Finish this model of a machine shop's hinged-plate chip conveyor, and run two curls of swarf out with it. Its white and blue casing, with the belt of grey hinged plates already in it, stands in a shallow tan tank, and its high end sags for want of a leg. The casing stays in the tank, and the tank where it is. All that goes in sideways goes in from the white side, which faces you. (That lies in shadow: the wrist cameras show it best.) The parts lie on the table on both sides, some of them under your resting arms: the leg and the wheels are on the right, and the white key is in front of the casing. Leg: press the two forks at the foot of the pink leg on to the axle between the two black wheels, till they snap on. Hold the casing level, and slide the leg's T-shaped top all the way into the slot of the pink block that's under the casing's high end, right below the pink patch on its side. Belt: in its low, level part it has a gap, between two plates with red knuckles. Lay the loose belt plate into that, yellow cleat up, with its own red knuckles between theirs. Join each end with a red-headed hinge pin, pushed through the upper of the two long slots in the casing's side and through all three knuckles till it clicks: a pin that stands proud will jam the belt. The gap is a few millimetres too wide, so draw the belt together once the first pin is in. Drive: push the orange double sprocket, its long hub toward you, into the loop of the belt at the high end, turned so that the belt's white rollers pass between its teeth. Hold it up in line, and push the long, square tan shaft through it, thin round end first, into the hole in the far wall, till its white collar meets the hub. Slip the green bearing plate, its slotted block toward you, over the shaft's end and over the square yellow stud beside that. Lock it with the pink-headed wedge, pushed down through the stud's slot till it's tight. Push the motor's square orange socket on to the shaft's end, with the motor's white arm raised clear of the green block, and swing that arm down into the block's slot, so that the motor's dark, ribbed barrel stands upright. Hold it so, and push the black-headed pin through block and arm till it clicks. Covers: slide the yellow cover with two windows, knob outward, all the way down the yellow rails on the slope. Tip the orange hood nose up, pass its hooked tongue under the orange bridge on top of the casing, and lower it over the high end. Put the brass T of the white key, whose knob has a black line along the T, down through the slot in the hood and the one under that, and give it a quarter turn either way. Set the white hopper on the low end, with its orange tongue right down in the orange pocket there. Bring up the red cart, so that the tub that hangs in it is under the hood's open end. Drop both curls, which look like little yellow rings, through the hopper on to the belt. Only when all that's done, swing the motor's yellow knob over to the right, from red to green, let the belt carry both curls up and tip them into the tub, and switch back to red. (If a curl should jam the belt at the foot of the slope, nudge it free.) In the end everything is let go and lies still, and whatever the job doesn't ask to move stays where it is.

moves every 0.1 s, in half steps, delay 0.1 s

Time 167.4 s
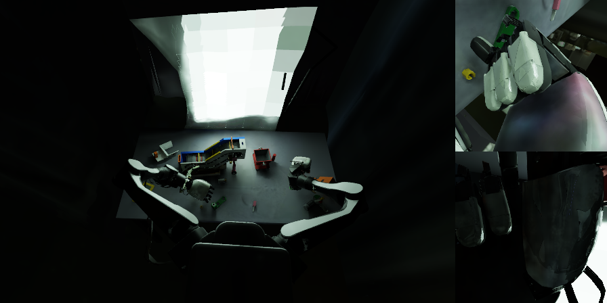C558 R603792399487598512441502419027 L476795371501600500592499461029

L498528496
L496522499
L497518500
L499516502
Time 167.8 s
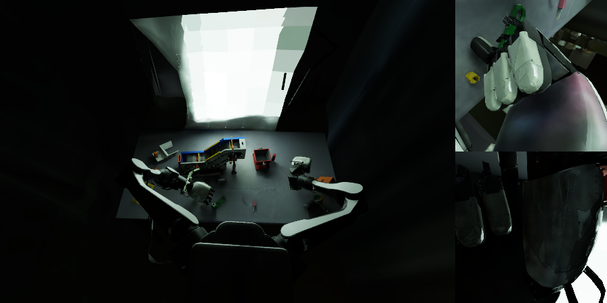C558 R603792399487598512441502419027 L476800370500600499592499461029

L498514503
L496514502
L496514502
L496512502
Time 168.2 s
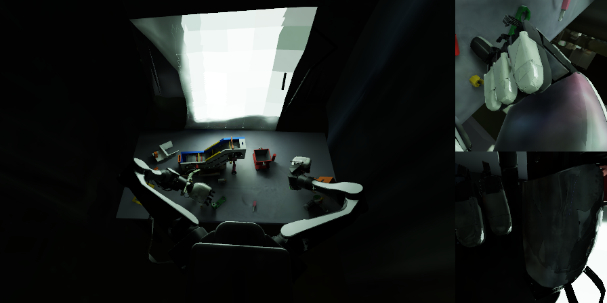C558 R603792399487598512441502419027 L476802370501600499592499461029

L498510503500500500483
L498512503502498501483
L502510501502500501480
L507508497500500500487
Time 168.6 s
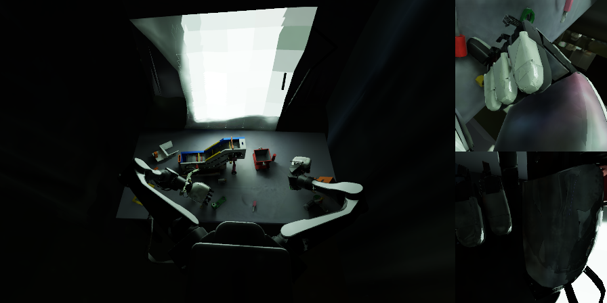C558 R603792399487598512441502419027 L474803371500600500592500462013

L508506496498500499492
L508506496498500499493
L508506496500500500493
L508506496
L507506497
L505506496
L506506495
L505506496
L507506497
L507506497
L508506496
L508506496
L507506497
L506506495
L506506495
L507506497
L508472499500500497493
L507438500500498497493
L506434516501482488493
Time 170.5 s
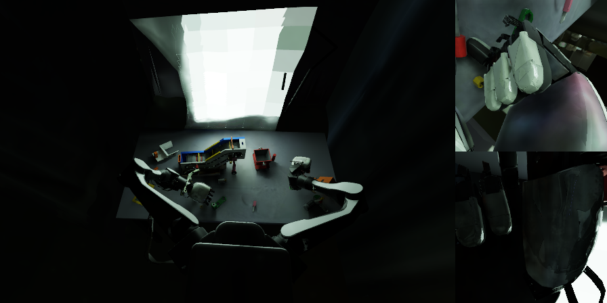C558 R603792399487598512441502419027 L477799369501600498592498462013

L494448540504468483493
L489468544501462484493
L493474541501462484493
L494484525500478490493
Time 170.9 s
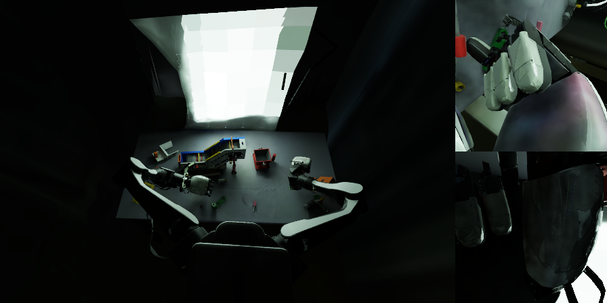C558 R603792399487598512441502419027 L477791378513599503598488485013

L495488521499480492493
L496486527501478488493
L495486528501476488493
L496490517502486494493
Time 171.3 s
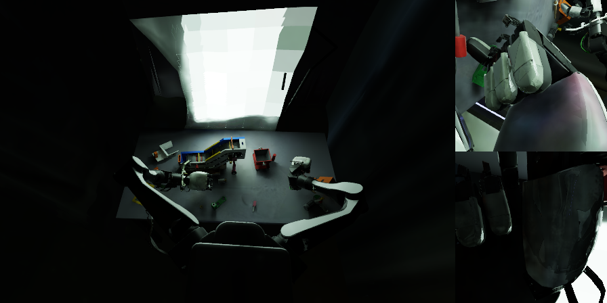C558 R603792399487598512441502419027 L477789382519598504598481499013

L494492513501490496493
L494490513501490496493
L492490514502488494493
L494490513502488494493
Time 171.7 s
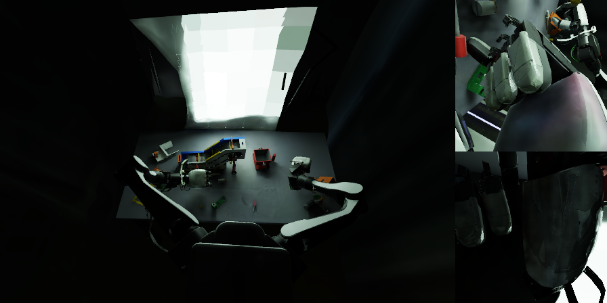C558 R603792399487598512441502419027 L476788385522597506597478506013

L495492511501490496493
L495492511501492496493
L495492511501492496493
L496492509502494497493
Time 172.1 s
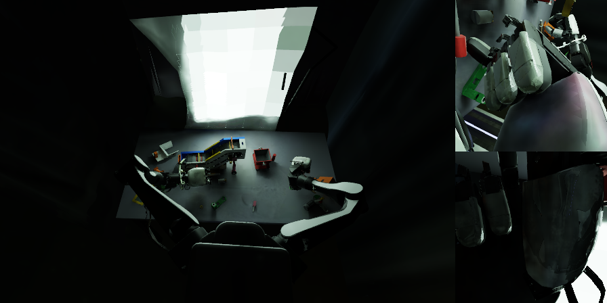C558 R603792399487598512441502419027 L475787386525597508596475512013

L495494507
L496496502
L496496502
L498496503
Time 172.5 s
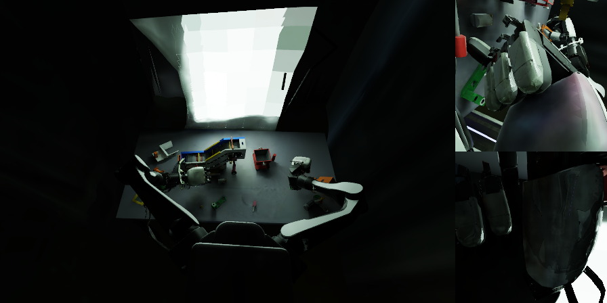C558 R603792399487598512441502419027 L475787387525596508596474513013

L498496503
L498496503
L499498502
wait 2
L496500509500498500493
L495500518497496500493
L494500525
L494500525
L496502517
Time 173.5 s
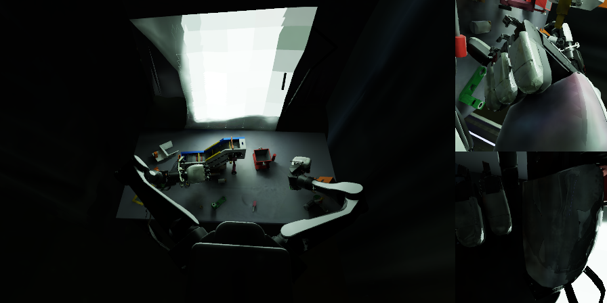C558 R603792399487598512441502419027 L474786391525596508595473515013

L498502510
L499502512
L499502512
L499502512
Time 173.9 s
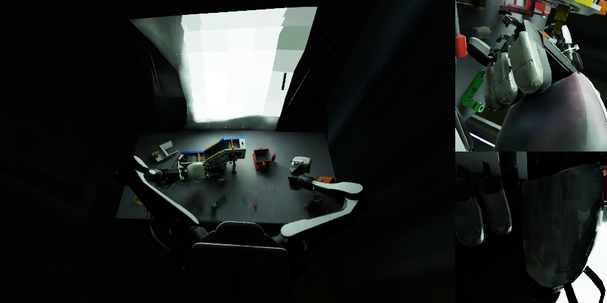C558 R603792399487598512441502419027 L474786393525596509595474515013

L499502512
L499502512
L497502508
L498502503
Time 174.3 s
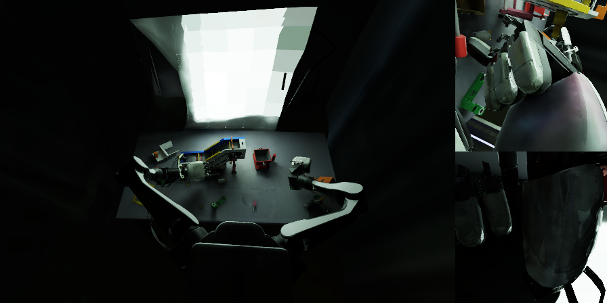C558 R603792399487598512441502419027 L474786394526596509595473515013

hold
hold
L498502506500498500506
L499500512
L501500513
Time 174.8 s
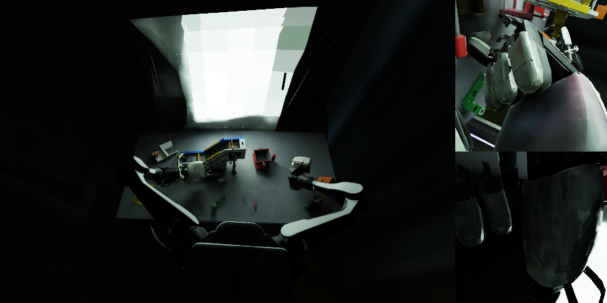C558 R603792399487598512441502419027 L474786395526596509595473515013

L499502512
L500502510
L501502508
L498500506
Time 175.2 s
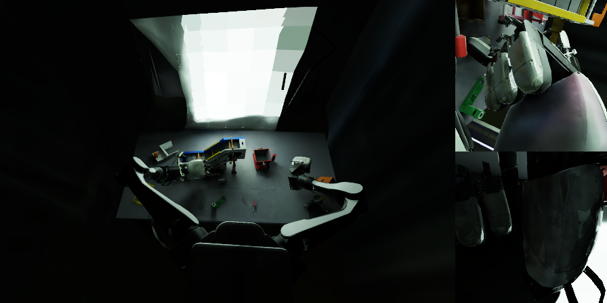C558 R603792399487598512441502419027 L474786397526596509595473516013

L497500505
L498502503
L499502504
L501500506
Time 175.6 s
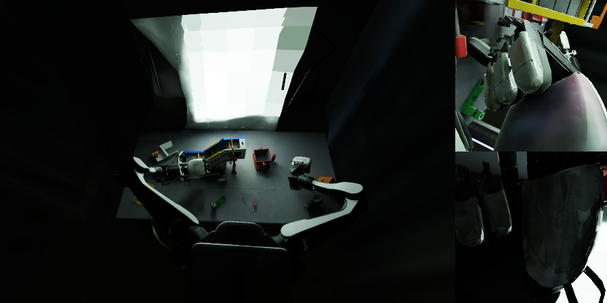C558 R603792399487598512441502419028 L474786398526596509595473516012

L500500507
L499502504
L500502503
hold
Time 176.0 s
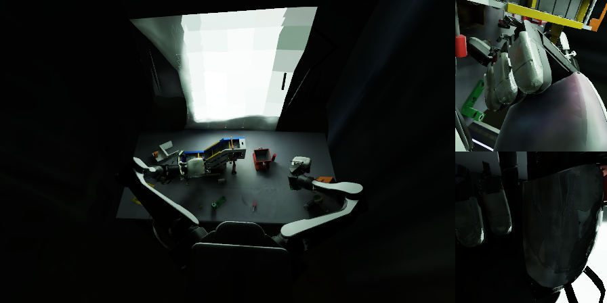C558 R603792399487598512441502419028 L474786399526596509595473516012

hold
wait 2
L499500504
L499498509
L500500507
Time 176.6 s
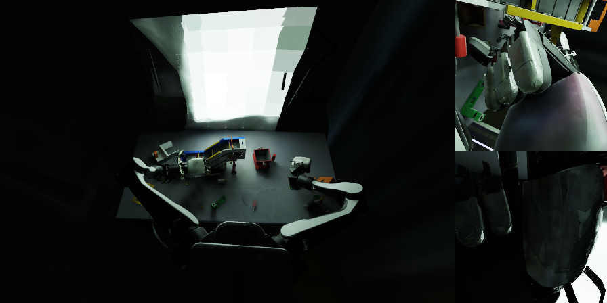C558 R603792399487598512441502419028 L474786400526596509595473516012

L500500507
L499498509
L498498506
hold
